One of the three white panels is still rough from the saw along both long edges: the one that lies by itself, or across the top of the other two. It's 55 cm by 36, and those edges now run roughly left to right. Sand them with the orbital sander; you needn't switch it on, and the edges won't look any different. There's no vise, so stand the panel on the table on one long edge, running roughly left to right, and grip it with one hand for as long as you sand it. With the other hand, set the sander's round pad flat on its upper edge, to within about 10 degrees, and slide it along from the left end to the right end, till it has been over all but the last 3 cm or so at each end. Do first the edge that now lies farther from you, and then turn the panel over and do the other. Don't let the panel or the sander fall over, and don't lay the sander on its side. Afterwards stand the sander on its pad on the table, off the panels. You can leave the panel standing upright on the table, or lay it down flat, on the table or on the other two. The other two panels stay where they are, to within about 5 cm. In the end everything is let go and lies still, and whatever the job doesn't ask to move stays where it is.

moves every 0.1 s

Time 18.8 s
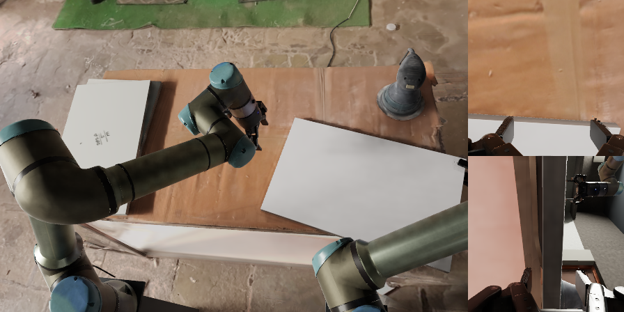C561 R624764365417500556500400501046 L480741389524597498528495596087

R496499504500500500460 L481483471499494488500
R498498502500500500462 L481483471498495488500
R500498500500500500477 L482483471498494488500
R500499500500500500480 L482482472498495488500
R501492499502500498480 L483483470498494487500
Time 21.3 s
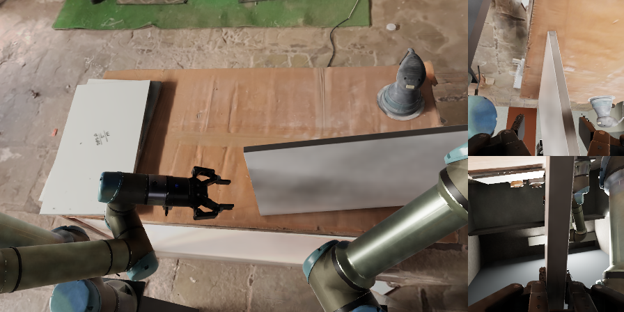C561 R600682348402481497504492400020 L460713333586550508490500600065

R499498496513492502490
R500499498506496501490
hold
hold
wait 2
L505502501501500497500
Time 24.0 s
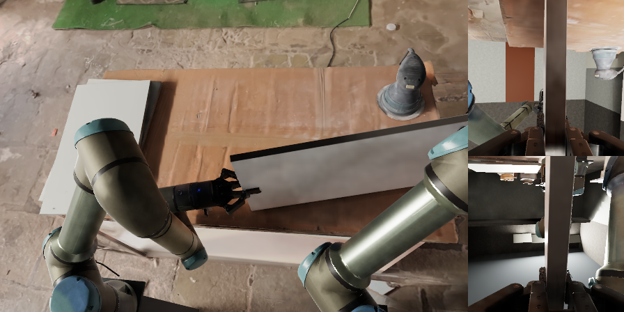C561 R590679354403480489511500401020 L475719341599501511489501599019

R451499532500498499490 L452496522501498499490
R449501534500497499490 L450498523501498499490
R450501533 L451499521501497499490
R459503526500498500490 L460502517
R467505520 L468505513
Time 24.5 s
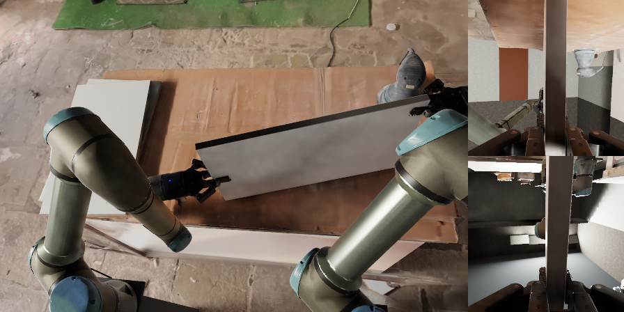C561 R569679368403480486515500401020 L455719351599500515485500599019

R482508511 L483507507
R491509506 L491508504
R499507502 L498505500
R499505501 L499503500
R500503500
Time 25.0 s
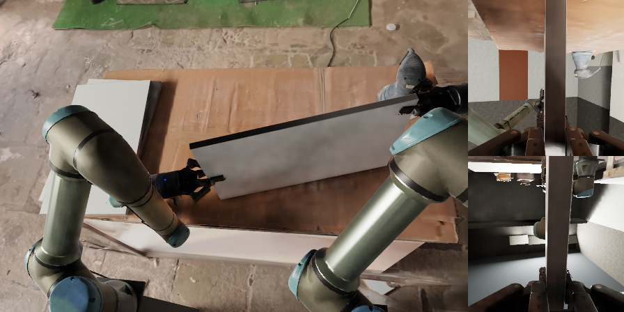C561 R566682370403480485515500401020 L451722353599500515485500599019

R500502500
hold
hold
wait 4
R500501500500499500540
R500500500500499500540
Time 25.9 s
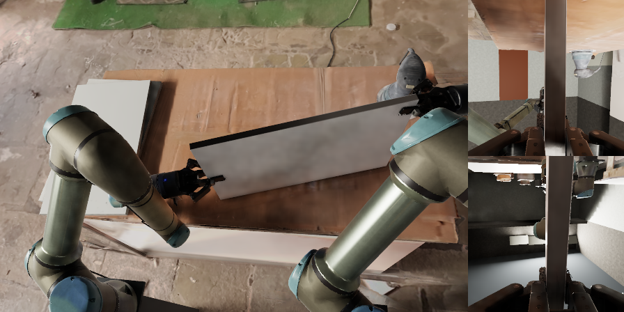C561 R566682370403481485515500401025 L451722353599500515485500599019

R500501500500499500540
R500501501500500500540
R505500502500500500540
R511499502500500500533
R524497504499499499520
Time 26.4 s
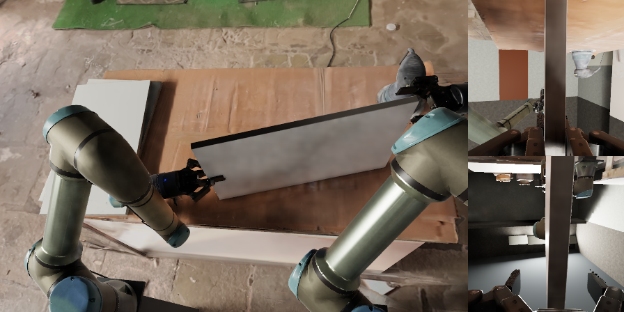C561 R569682371403481485516500401083 L451722353599500515485500599019

R532496505498499498508
R534498507493496491500
R529501507488494485500
R517507507479490474500
R508511507473488467500
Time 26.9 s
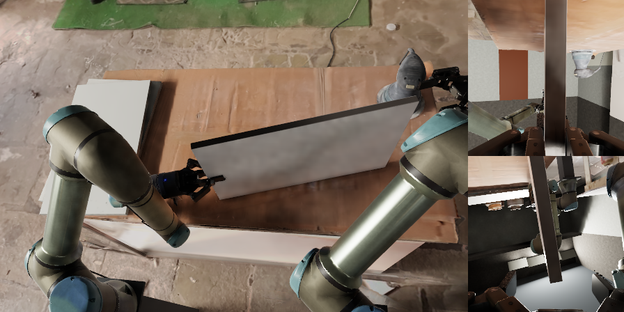C561 R581683374403500478522476405087 L451722353599500515485500599019

R501515511469490460500
R502515515469493457500
R506518523470500455500
R511519528472504453500
R515522535476512453500
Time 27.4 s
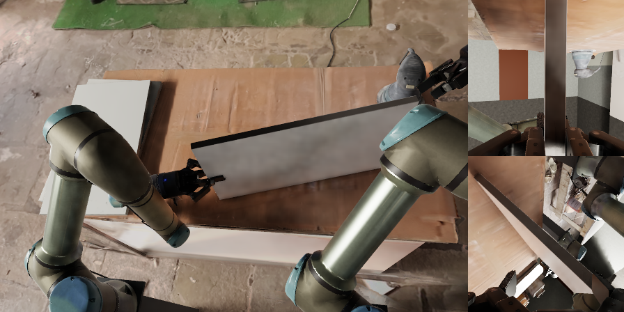C561 R584691383421548462489428431087 L451722353599500515485500599019

R517523540479516453500
R520525547484523454500
R521525552487526454500
R522529556493532457500
R520529559496535459500
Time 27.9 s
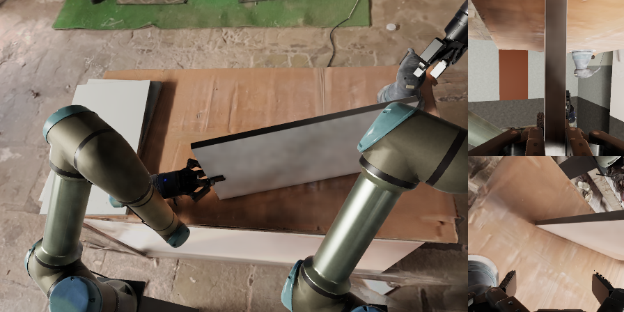C561 R593704406456585472420449468087 L451722353599500515485500599019

R519530562502539464500
R517530564505541466500
R515528558508538471500
R512524552509534474500
R509516537507524483500
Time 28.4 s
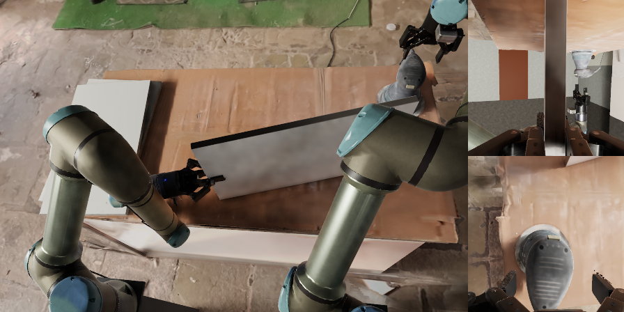C561 R601717432493600496402494521087 L451722353599500515485500599019

R505511526505517488500
R503505512502508495500
R501503505501503497500
hold
hold
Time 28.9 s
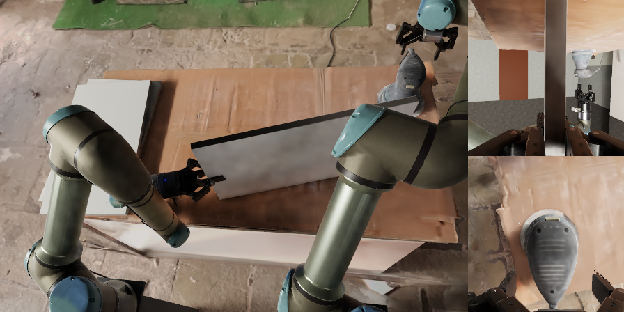C561 R602719437500600499405500531087 L451722353599500515485500599019

hold
hold
R500505500
R499512501
R499526501501499500500
R499535501
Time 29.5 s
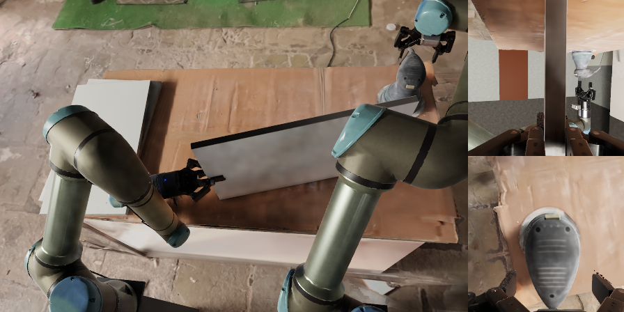C561 R601725437500600500405500531087 L451722353599500515485500599019

R499540500
R500536500
R500528500
R500519499
R501508500500500500460
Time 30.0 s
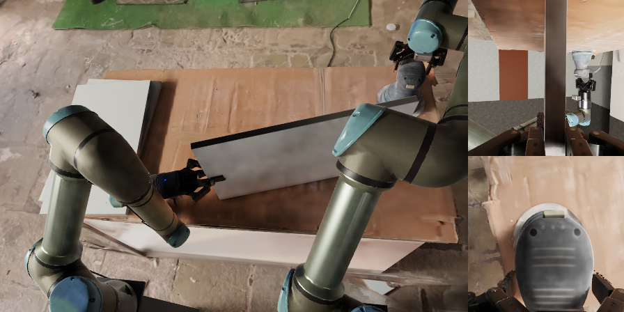C561 R601737437500600500405500530087 L451722353599500515485500599019

R500505499500500500460
R501502500500500500460
R499502500500500501460
R499502500499500501460
R499502500499500501460
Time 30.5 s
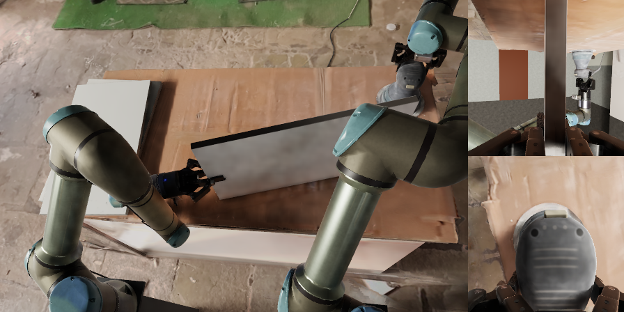C561 R602737437500600500405500530075 L451722353599500515485500599019

R499497499
R499492500
R492479498
R487465497501499499490
R472450492501497499490
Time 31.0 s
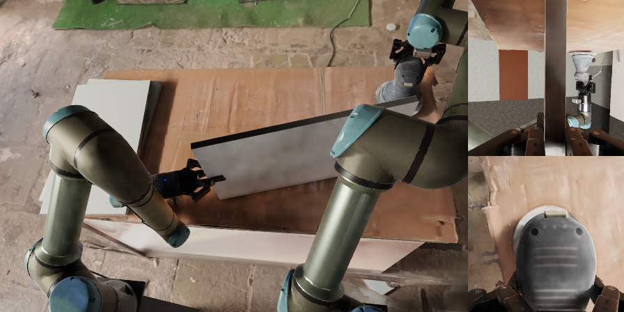C561 R598730436500600499404500529075 L451722353599500515485500599019

R464441489501495499490
R451437485501494500490
R447435484501494500490
R443435483501494500490
R444435483501494500490
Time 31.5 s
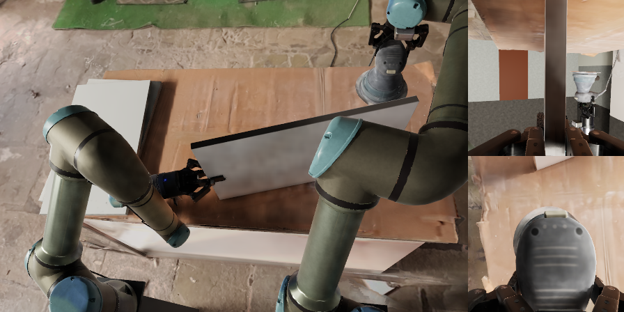C561 R575704429499600499402500520075 L451722353599500515485500599019

R445435483501494499490
R444435482501493499490
R444437478501493499490
R443439474501492500490
R443442470501491500490
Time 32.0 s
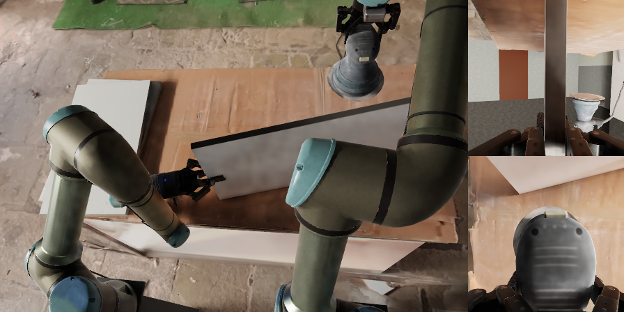C561 R549677419500600499400500509075 L451722353599500515485500599019

R442443468501490500490
R442444466501490500490
R442445465501490500490
R442447465501490500490
R441449464501490500490
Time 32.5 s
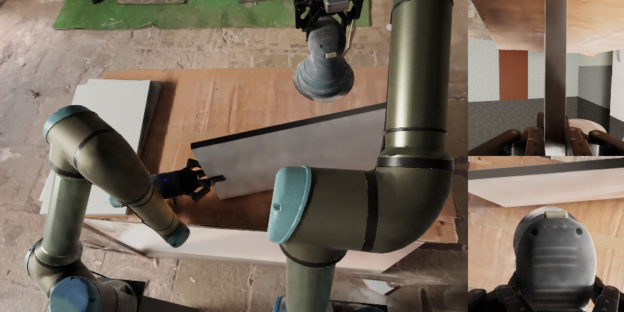C561 R522653404500600499400499493075 L451722353599500515485500599019

R440457462501492500490
R438465459501494500490
R436478456501497499490
R435486455
R434493452
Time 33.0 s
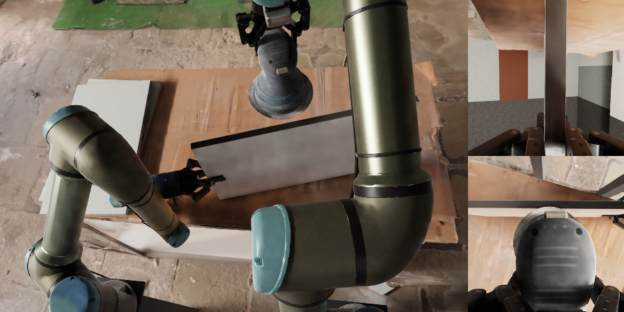C561 R493642385500600500401500486075 L451722353599500515485500599019

R434495453
R434497453
R436498456
R439501459
R441503462
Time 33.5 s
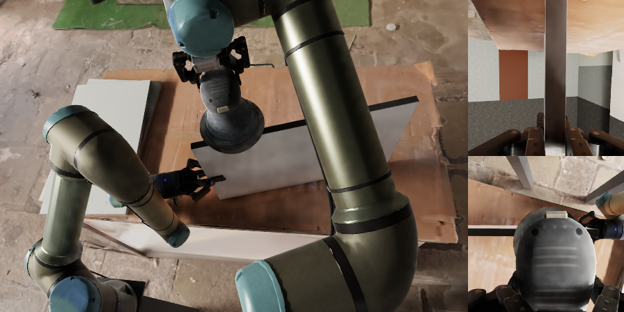C561 R463643366500600500401500486075 L451722353599500515485500599019

R449507469
R455508474
R468509482
R475508487
R488506494
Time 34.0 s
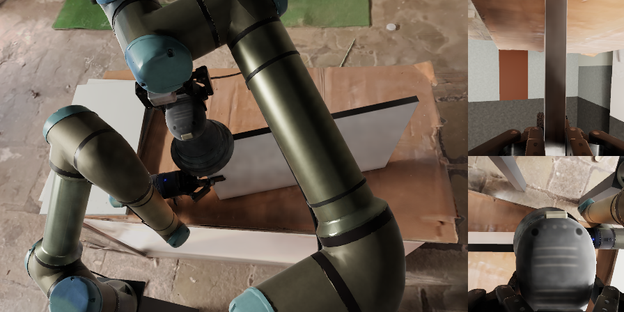C561 R446647356501600500401501486075 L451722353599500515485500599019

R494503498
hold
hold
hold
hold
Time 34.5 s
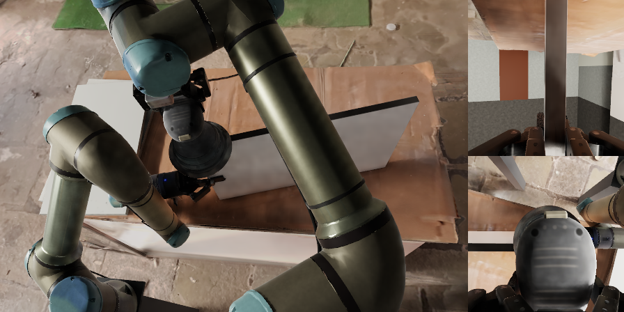C561 R445647356500600501401500486075 L451722353599500515485500599019

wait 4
R506501500
R511501501
R517500502
R520499504
R529499504
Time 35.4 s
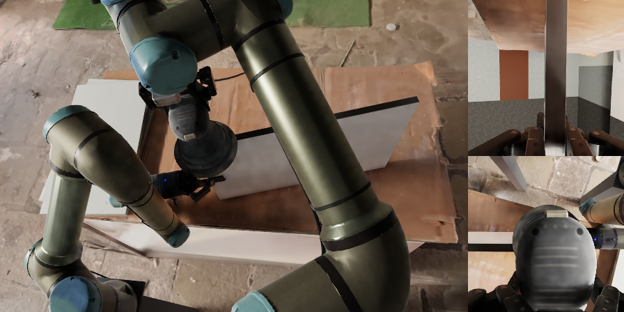C561 R448647356500600500401500486075 L451722353599500515485500599019

R523498504
R531498505
R515497502
R513498501
R513498502
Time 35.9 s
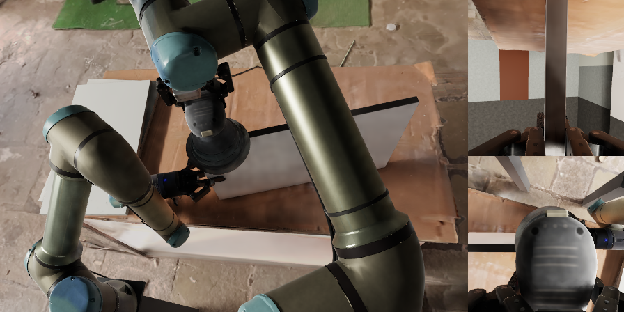C561 R457647357501600500401501486075 L451722353599500515485500599019

R514498503
R517498503
R516498503
R516498502
R517498503
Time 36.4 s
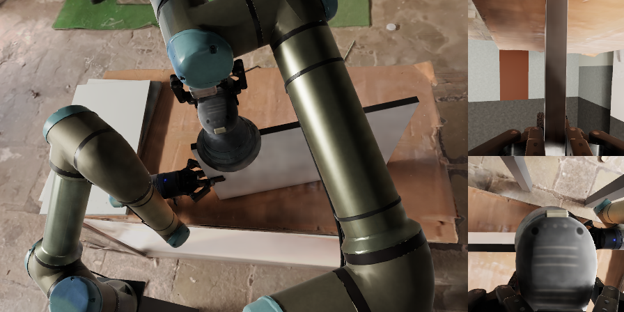C561 R464647358501600500401500486075 L451722353599500515485500599019

R517498503
R517498503
R512498502
R513498502
R514498502
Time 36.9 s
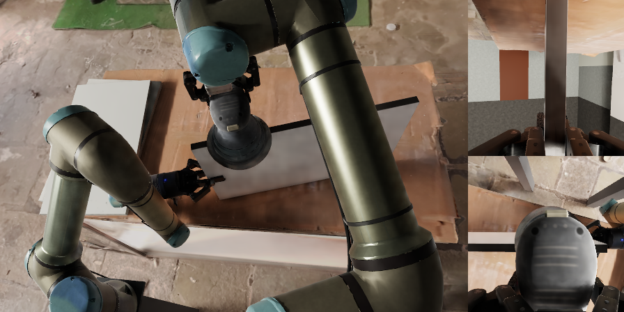C561 R471647359500600500401500486075 L451722353599500515485500599019

R517498502
R516498502
R517498503
R517498503
R517498503
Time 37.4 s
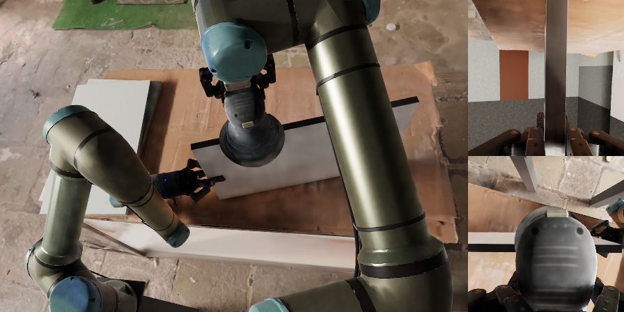C561 R478647360500600500401500486075 L451722353599500515485500599019

R517498503
R513498502
R513498502
R513498502
R517498503
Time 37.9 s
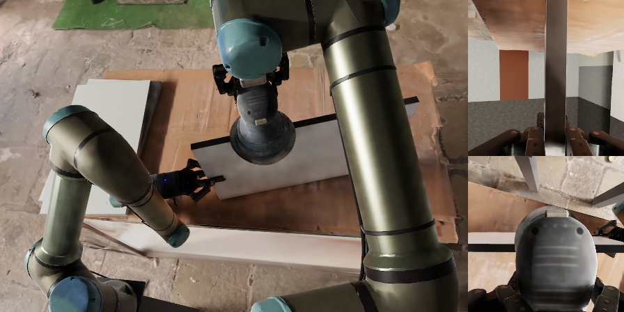C561 R484647361500600500401500486075 L451722353599500515485500599019

R517499503
R517499503
R517498502
R517498502
R517498502
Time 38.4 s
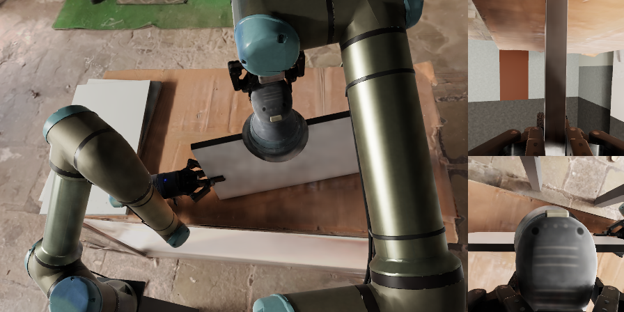C561 R492647363500600500401500486075 L451722353599500515485500599019

R513498502
R513498502
R514498502
R517499502
R517499502
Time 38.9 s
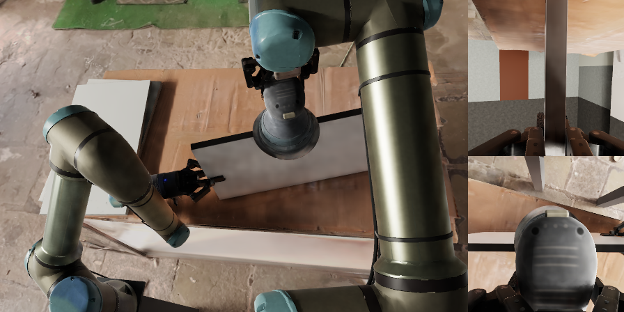C561 R498647364500600500401500486075 L451722353599500515485500599019

R517499502
R517498502
R517498502
R517498503
R512499502
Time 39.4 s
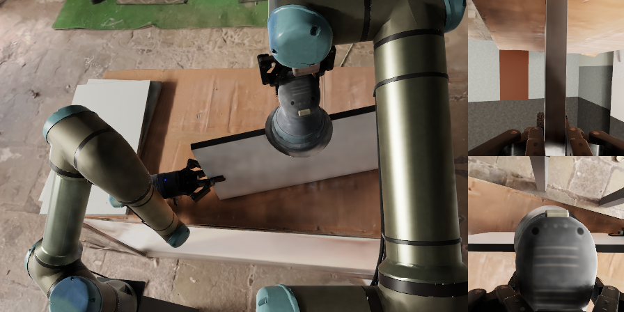C561 R506648365500600500401500486075 L451722353599500515485500599019

R512499502
R514499502
R518499503
R517498502
R517497502
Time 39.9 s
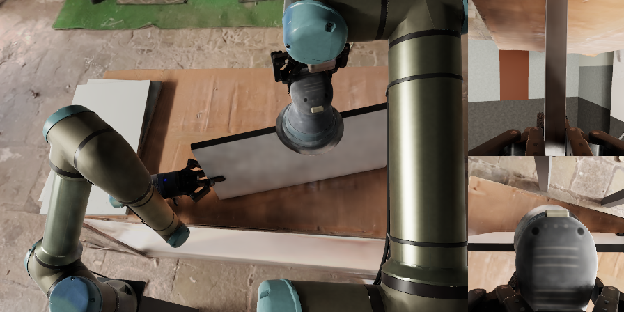C561 R512648366500600500401500486075 L451722353599500515485500599019

R517497502
R517497502
R517498502
R513498502
R513498502
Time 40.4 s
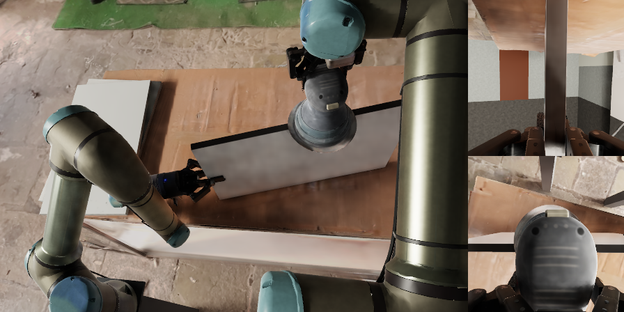C561 R519648367500600500401500486075 L451722353599500515485500599019

R513498502
R517498503
R517498503
R517498503
R517498503
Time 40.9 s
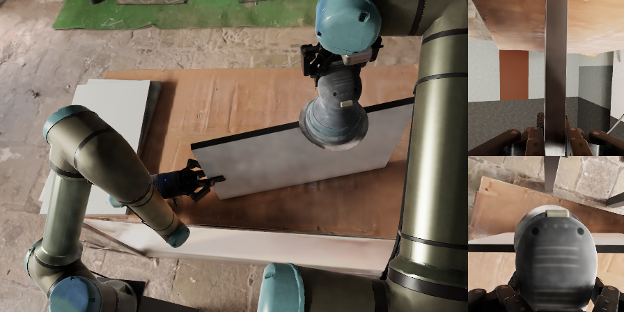C561 R526648367500600500401500486075 L451722353599500515485500599019

R517498503
R517498504
R512498503
R512499503
R514499503
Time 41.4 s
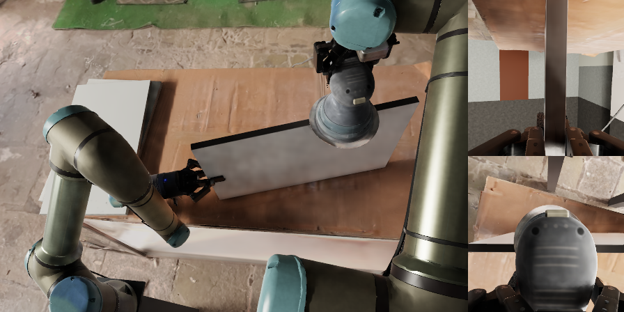C561 R531648368500600500401500486075 L451722353599500515485500599019

R518499503
R517499503
R517498503
R517498504
R518498503
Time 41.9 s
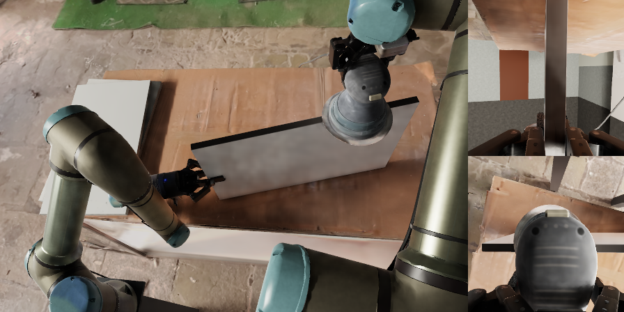C561 R540648370500600500401500486075 L451722353599500515485500599019

R517498503
R513498502
R513498502
R514498502
R517498503
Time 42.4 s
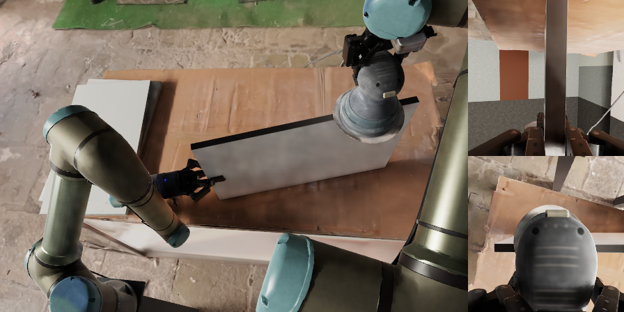C561 R546648370500600500401500486075 L451722353599500515485500599019

R517499503
R517499503
R517499503
R517498504
R518498503
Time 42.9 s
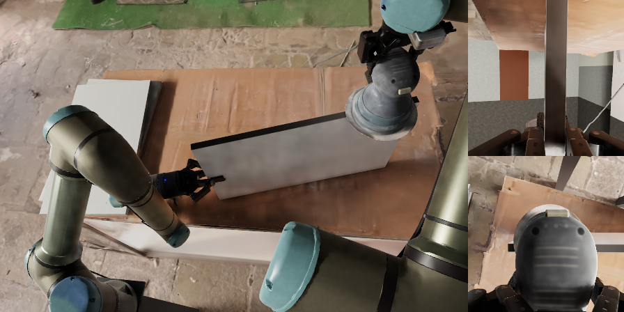C561 R553648372500600500401500486075 L451722353599500515485500599019

R514497502
R513497502
R514497502
R517498503
R517499502
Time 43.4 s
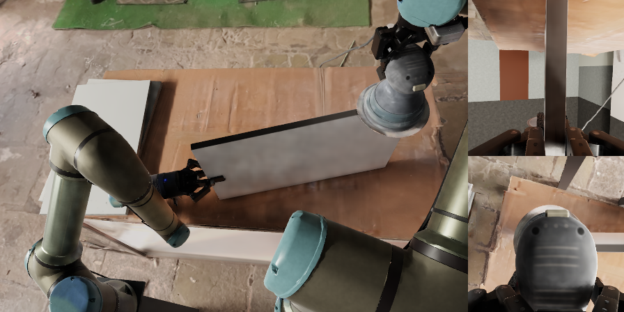C561 R560648373500600500401500486075 L451722353599500515485500599019

R515499503
R514499502
R513498502
R512498502
R511498502
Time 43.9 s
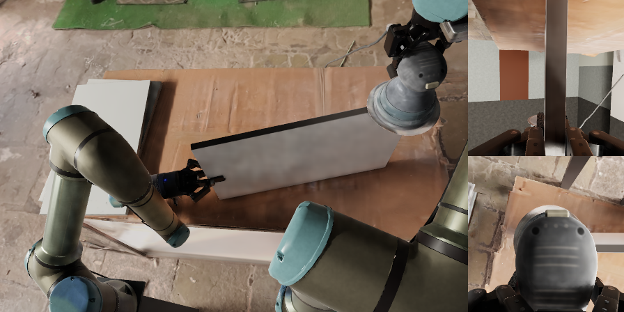C561 R566648373500600500401500486075 L451722353599500515485500599019

R509498502
R509498502
R506498501
R507488501
R509477501
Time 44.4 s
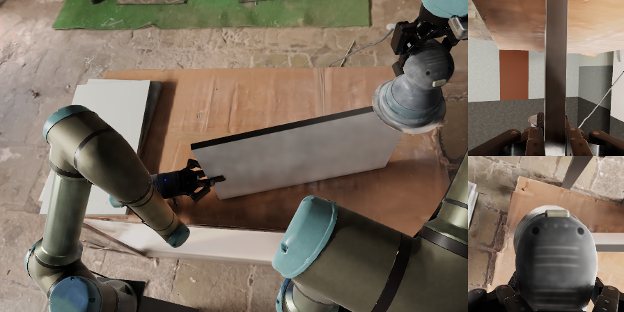C561 R569646374500600500401500486075 L451722353599500515485500599019

R508479502
R504491500
hold
hold
R500500500
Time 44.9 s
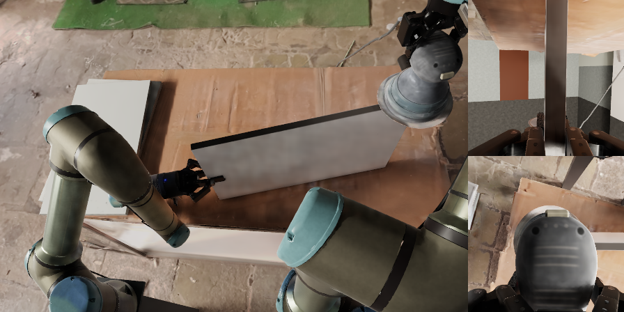C561 R570643374500600500401500486075 L451722353599500515485500599019

hold
hold
hold
hold
hold
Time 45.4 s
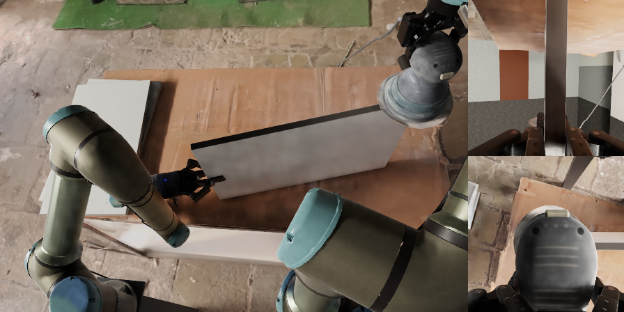C561 R570643374500600500401500486075 L451722353599500515485500599019

hold
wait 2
R503499508
R506498517
R513497536
R517497548
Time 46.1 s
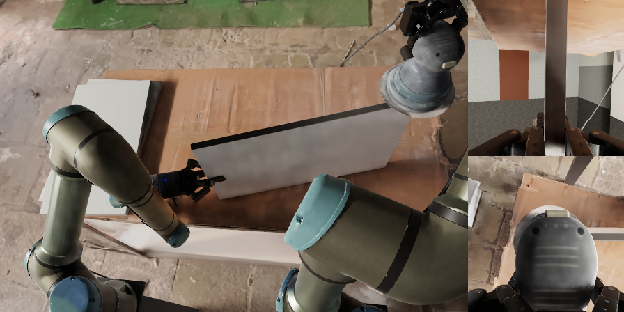C561 R573641382500600501401501486075 L451722353599500515485500599019

R521501558499501501490
R522506558
R523524555499506501490
R523539550500509500490
R523556544499513500490
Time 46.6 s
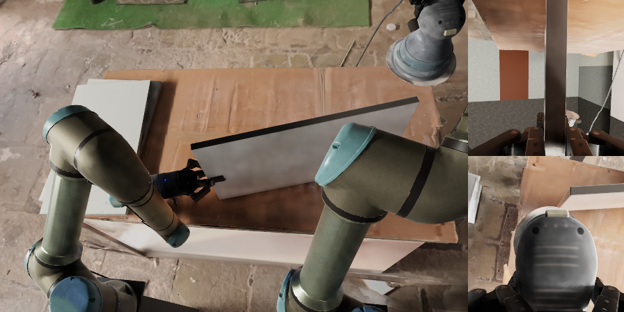C561 R584650407500600500400500494075 L451722353599500515485500599019

R523562542500513500490
R523568539499514500490
R522569538500513501490
R520572533499512501490
R517574528500510501490
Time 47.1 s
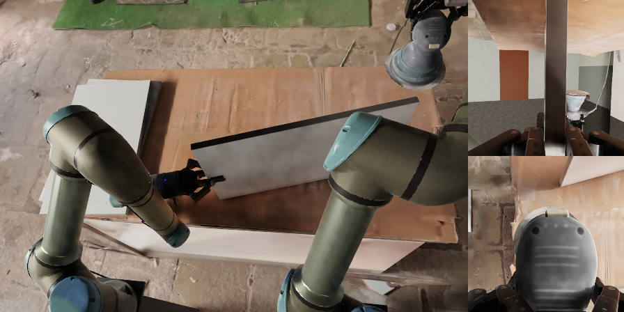C561 R594681424499600500401499514075 L451722353599500515485500599019

R514576524500509500490
R514577523500508500490
R513577522499508500490
R513577521499507500490
R511570517500506500490
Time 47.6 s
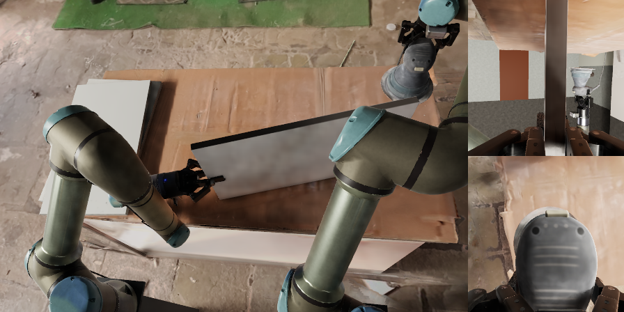C561 R600715434500600500404500527075 L451722353599500515485500599019

R508564514500505501490
R504550508500503501490
R503541504
R501528500
R501521499
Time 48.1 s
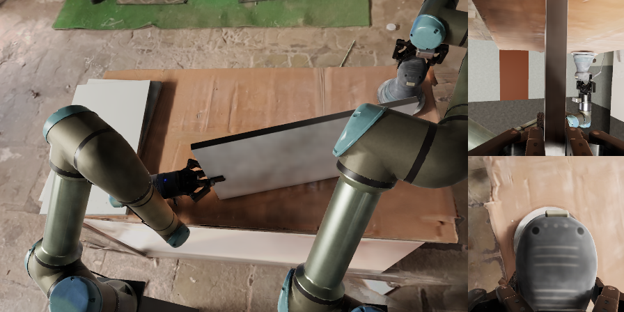C561 R601734437499600500405499530075 L451722353599500515485500599019

R500513499
R500509499
R501505500
R500503500
R500502500
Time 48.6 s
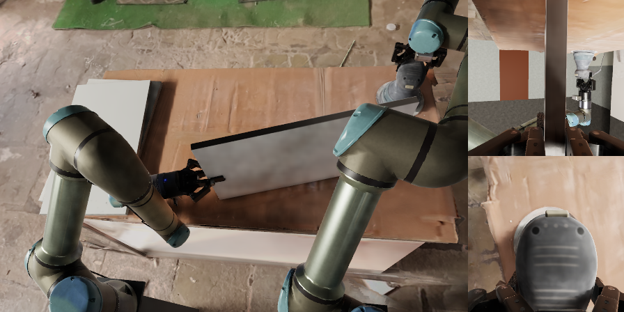C561 R601737437499600500405499530075 L451722353599500515485500599019

hold
hold
R500501500500500500514
R500501500500500500513
R500495500500500500513
